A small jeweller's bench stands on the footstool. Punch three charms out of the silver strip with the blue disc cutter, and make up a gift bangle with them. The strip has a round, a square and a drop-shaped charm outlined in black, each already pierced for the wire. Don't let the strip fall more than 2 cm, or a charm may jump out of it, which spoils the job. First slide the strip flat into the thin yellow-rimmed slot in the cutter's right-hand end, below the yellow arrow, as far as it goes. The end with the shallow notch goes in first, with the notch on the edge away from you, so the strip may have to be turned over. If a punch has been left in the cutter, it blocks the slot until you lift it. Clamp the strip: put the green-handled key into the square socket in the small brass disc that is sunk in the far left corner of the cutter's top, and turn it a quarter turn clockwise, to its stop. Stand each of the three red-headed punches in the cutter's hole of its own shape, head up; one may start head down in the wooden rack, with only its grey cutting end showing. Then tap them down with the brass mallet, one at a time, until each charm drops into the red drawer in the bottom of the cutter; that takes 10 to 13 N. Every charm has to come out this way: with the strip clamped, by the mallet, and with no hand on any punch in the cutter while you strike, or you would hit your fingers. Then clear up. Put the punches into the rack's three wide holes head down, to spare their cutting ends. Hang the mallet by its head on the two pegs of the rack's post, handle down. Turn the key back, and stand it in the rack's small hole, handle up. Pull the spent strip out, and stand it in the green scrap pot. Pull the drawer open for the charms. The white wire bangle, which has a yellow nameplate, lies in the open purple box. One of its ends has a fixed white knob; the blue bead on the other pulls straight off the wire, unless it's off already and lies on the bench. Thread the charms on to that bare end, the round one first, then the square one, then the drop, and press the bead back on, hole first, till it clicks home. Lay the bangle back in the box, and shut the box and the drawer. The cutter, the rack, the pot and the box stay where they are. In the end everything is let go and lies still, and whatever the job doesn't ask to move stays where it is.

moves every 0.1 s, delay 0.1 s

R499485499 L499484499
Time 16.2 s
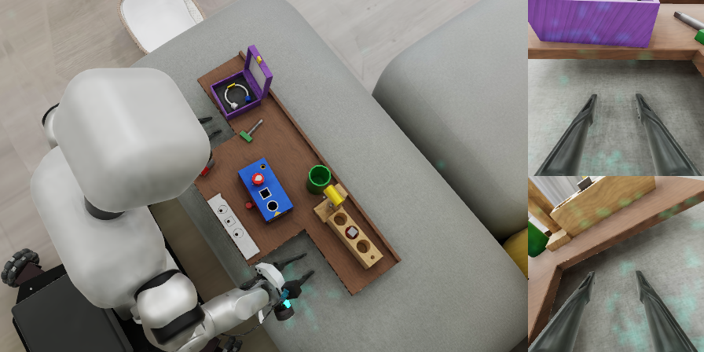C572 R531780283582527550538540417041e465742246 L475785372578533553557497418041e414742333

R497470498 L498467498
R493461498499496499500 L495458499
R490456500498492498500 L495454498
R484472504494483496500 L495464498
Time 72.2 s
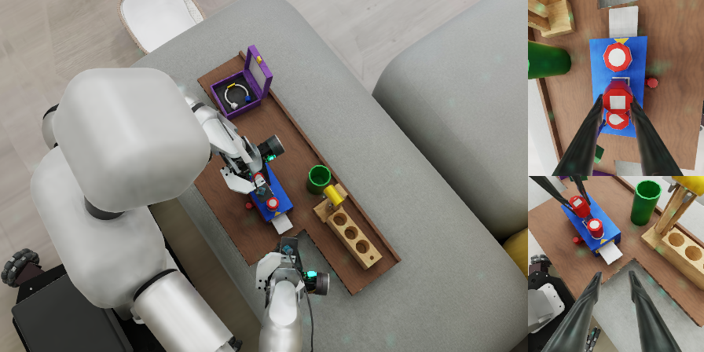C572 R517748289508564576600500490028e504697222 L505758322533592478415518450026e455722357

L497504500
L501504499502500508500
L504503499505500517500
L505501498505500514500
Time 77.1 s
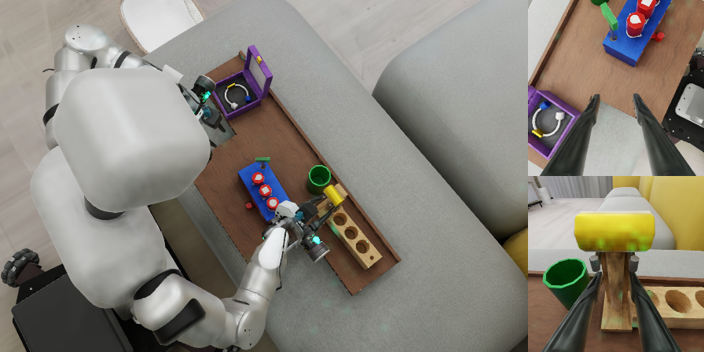C572 R542754314578517560561499421028e492737250 L482750347557578473451506413036e418708376

R500499500501500500471
R500499501500500500486
R500499500500500500488
R500500500500500500488
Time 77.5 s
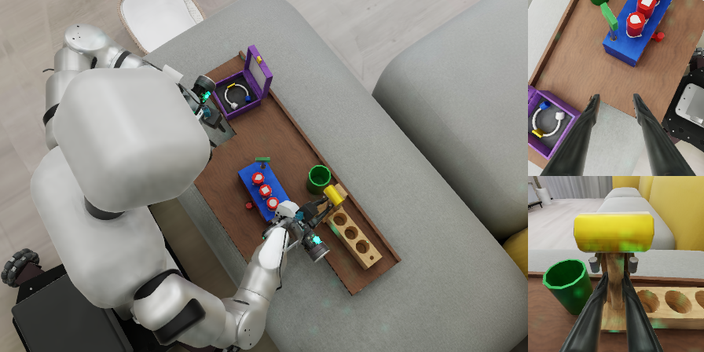C572 R542754314578517560561500421013e492737250 L482750347557578473451506413036e418707376

R500500500500500500488
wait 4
R500496500 L494499505499496498500
R500493500 L489498511497493495500
R494493496 L488499511496494496500
R488494491 L491500509497495498500
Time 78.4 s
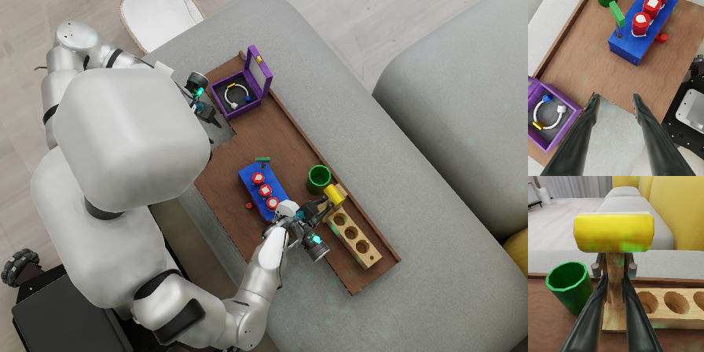C572 R542752314578517560561500421013e491737249 L479749350563574475457505410036e414705376

R482498486e482505485 L495500504
R478500484e477506483 L498500501
R476495489505498509490
R476488496510496516490
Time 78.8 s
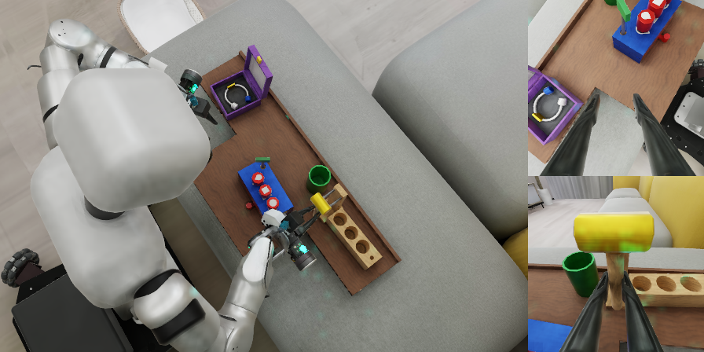C572 R533751309577518561562503422013e486738243 L478749352564573475460504408036e412704376

R478483502514495520490
R479482506515494524490e483505500
R479481507515494524490e481507505
R479483507516495525490
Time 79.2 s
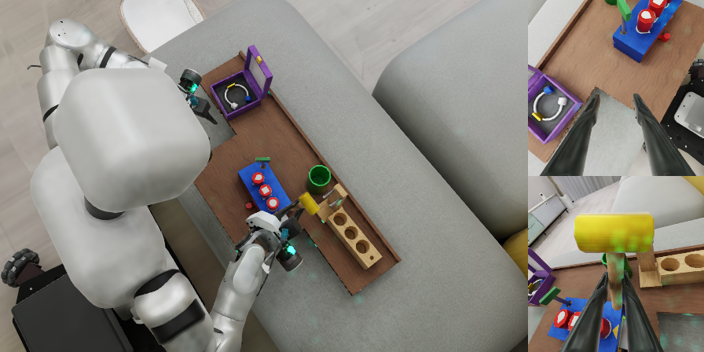C572 R524744310564528572561538431013e480739240 L477749352564573476461504408036e412704376

R479488508516495525490
R479492508516494524490
R480498507516494525490
R480501507516494525490e476504510
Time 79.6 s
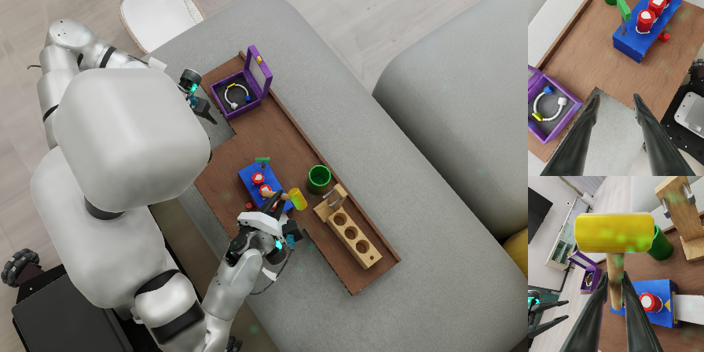C572 R514740313545530584545574450013e473741243 L477749352564573475460504408036e412703376

R479506507516494525490e475503510
R480511507515495525490
R480513507515495525490
R479513507515494525490
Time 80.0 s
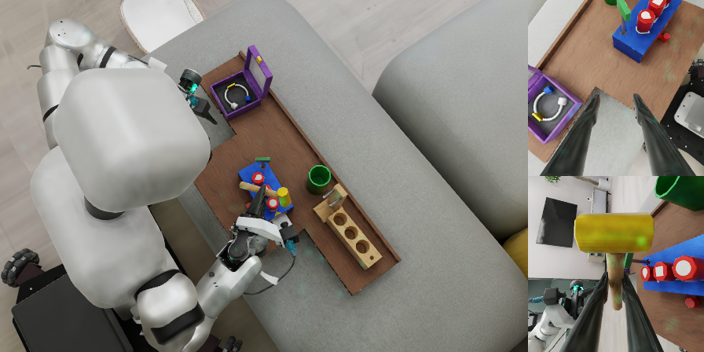C572 R505743317526522594515595474013e465742246 L477749352564573475460504408036e412703376

R487516504510496517490
R494518502505499508490
R498512500501500503490e505500495
R499505500e508500493
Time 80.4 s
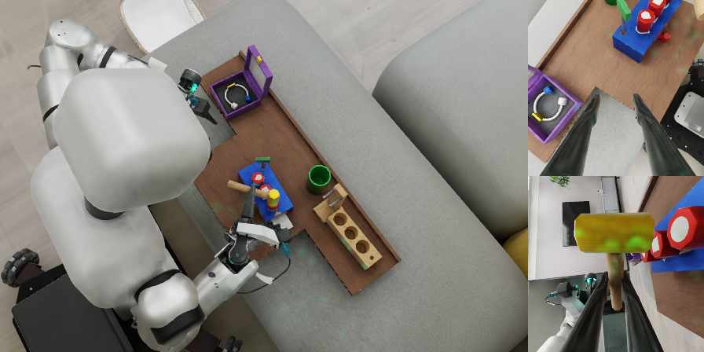C572 R500749318518514597495599487013e461742247 L477749352564573475460504408036e412703376

R500503500
R500502501
hold
hold
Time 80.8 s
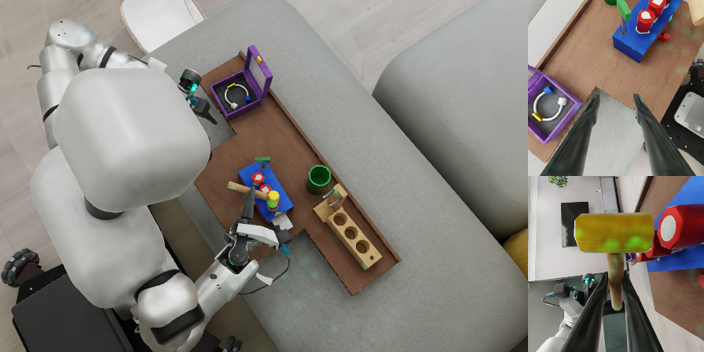C572 R500750318518515597495599486013e462742246 L477749352564573475460504408036e412703376

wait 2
R500510500499501500490
R501521499498503499490
R500514500
R499505500
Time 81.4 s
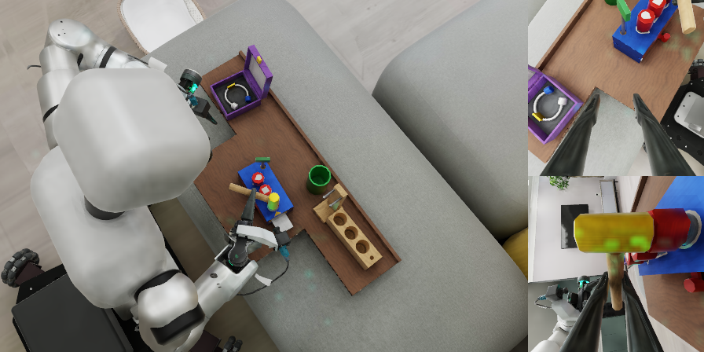C572 R501755318520515597496599486013e462742246 L477749352564573475460504408036e412703376

R500491499
R500479500
R500485500
R500496499
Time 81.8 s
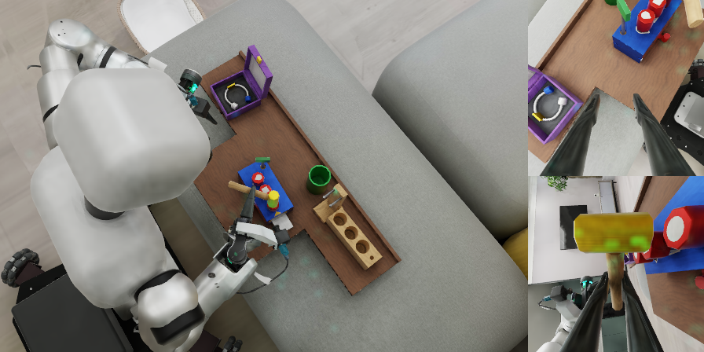C572 R501751318520516597496599485013e462742246 L477749352564573475460504408036e412703376

hold
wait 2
R495500508
R490500517500500501490
R489500518
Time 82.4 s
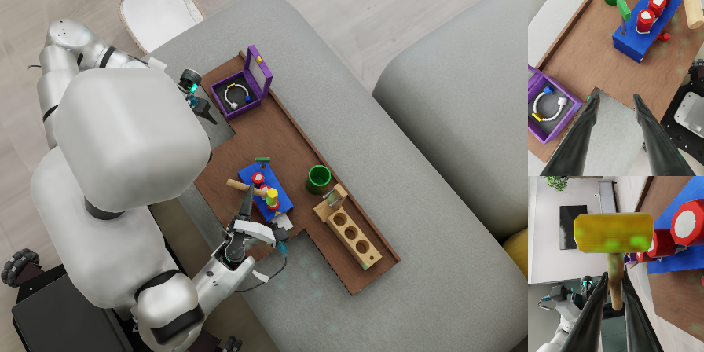C572 R499750320520516597496599484013e461742247 L477749352564573475460504408036e412703376

R491500514
R495500508e505501501
R499499503e507501497
R500511500
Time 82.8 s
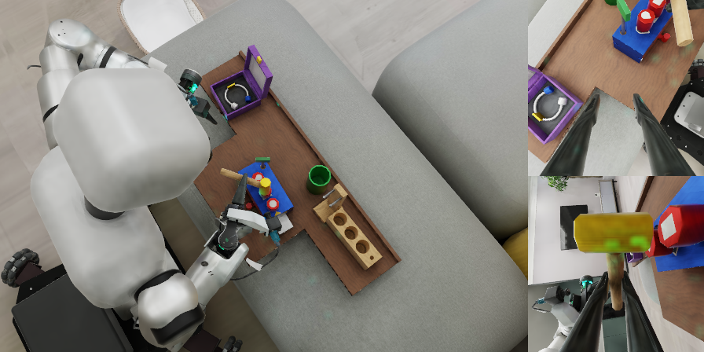C572 R496750325520516597495599485013e461742250 L477749352564573475460504408036e412703376

R500522500
R500515500
R500505500
R500490500
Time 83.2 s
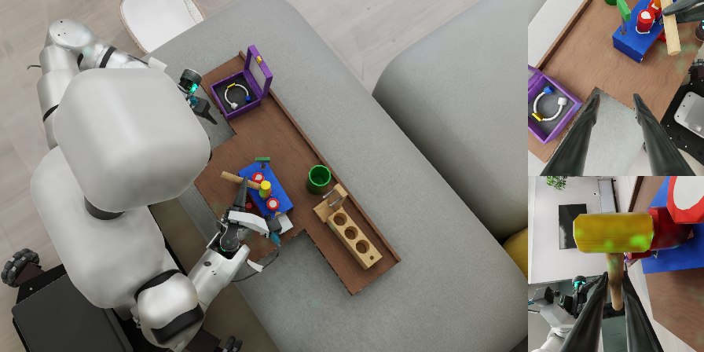C572 R496755325520516597495599485013e462742250 L477749352564573475460504408036e412703376

R500479500
R500485500e505500496
R499497500e505500496
hold
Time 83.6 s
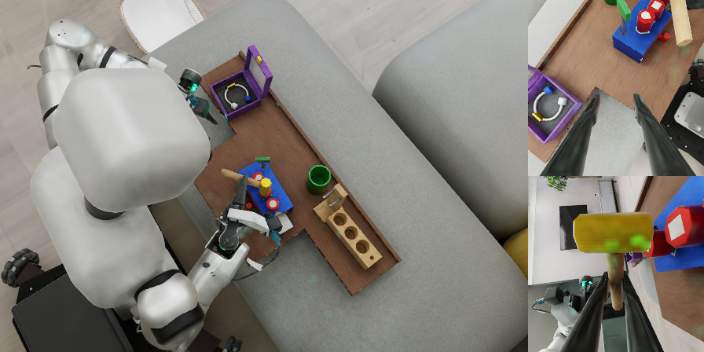C572 R496750325520516597495599484013e463742249 L477749352564573475460504408036e412703376

hold
hold
R495499510
R490499518
R490499518
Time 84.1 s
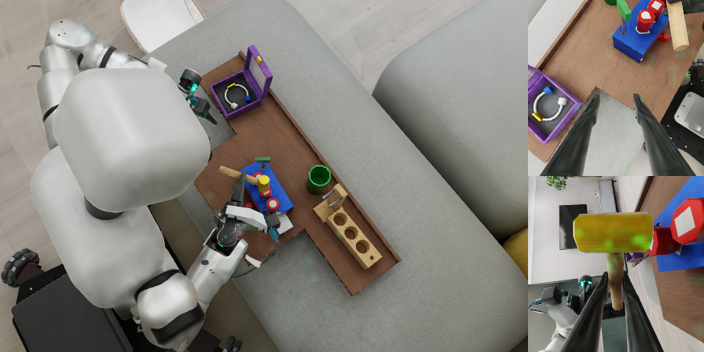C572 R495750328520516597495599485013e463743250 L477749352564573475460504408036e412703376

R492500515
R496500508e506501503
R499500502e507501498
R500512500
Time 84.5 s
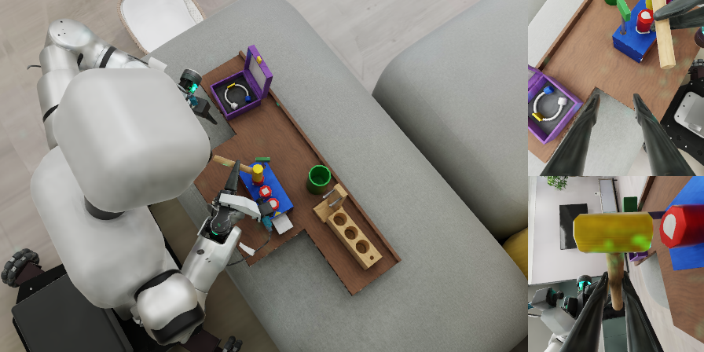C572 R492750332520516597495599485013e463743254 L477749352564573475460504408036e412703376

R499522500
R499515500
R500505500
R500494499
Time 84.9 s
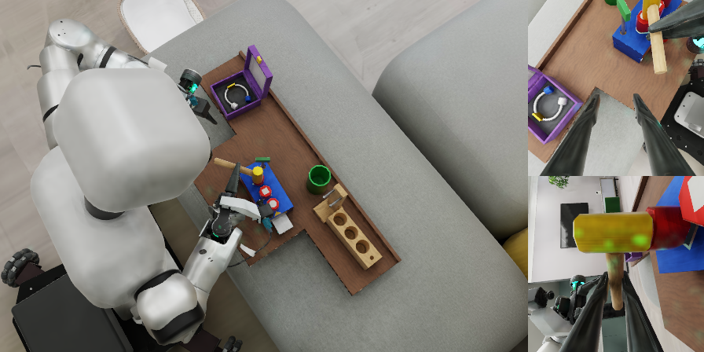C572 R492754333520514597496599486013e464743254 L477749352564573475460504408036e412703376

R500483499
R500485500e506500496
R499496500e507500496
hold
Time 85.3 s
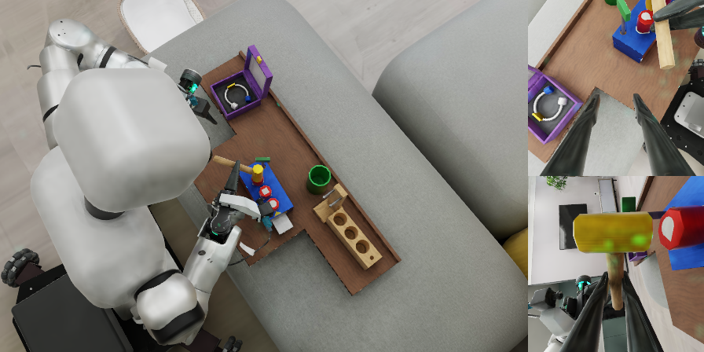C572 R492750332520516597495599485013e465743253 L477749352564573475460504408036e412703376

hold
hold
R500512500500501501490
R500524500
R500517500
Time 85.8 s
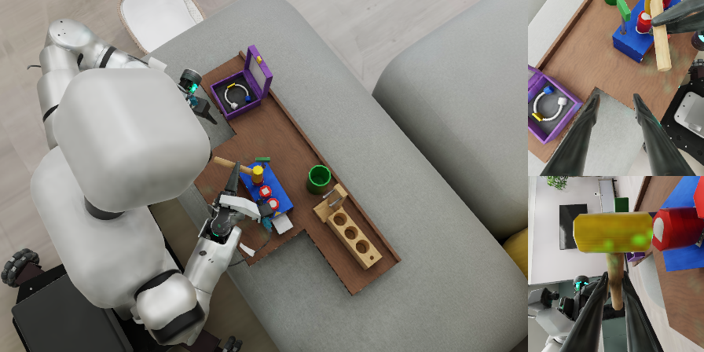C572 R492753332521516597495599485013e466743253 L477749352564573475460504408036e412703376

R500505500
R501489500
R501477500
R500484500
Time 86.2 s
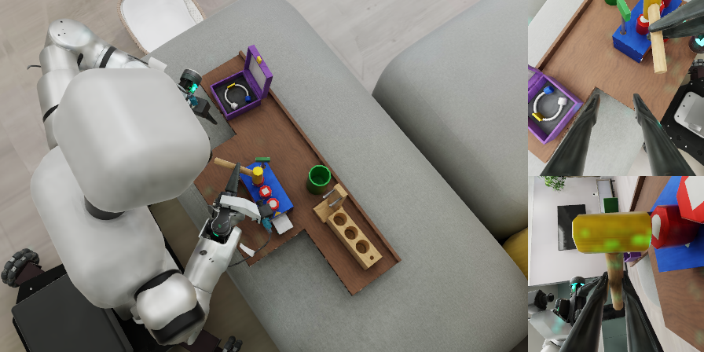C572 R492752333521517596494599484013e466743253 L477749352564573475460504408036e412703376

R500497499
Re504500497
hold
hold
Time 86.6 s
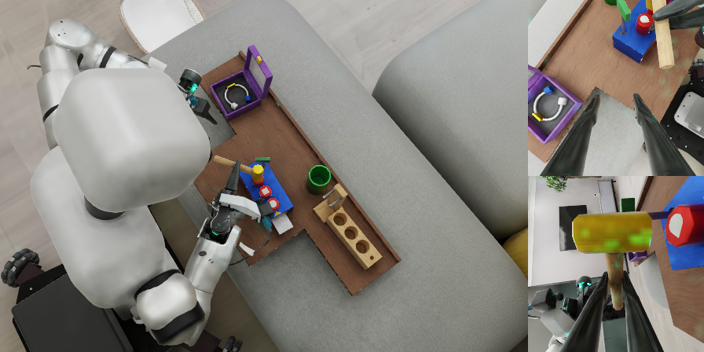C572 R492750332521516596494599485013e466743252 L477749352564573475460504408036e412703376

hold
hold
hold
R501491499500501499490
R502482498499501498490
